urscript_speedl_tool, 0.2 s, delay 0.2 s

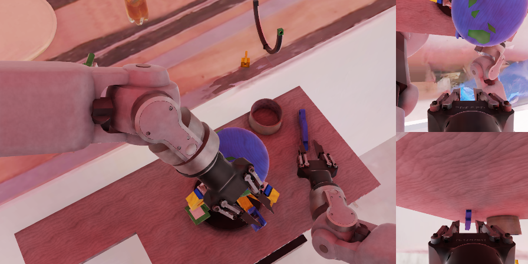R 280 957 460, 0 44 90, -100 1 -1, 32. L 108 676 192, 60 75 -27, 67 -30 68, 27. Camera 882, 0 89 46, 100 0 0

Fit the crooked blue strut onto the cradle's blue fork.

speedl(in_tool([0.001, 0.000, 0.025, -0.02, 0.00, 0.03]), a=5) # right
rq_move(178) # right
speedl(in_tool([0.000, 0.000, 0.000, 0.00, 0.00, 0.00]), a=5) # left
rq_move(185) # left
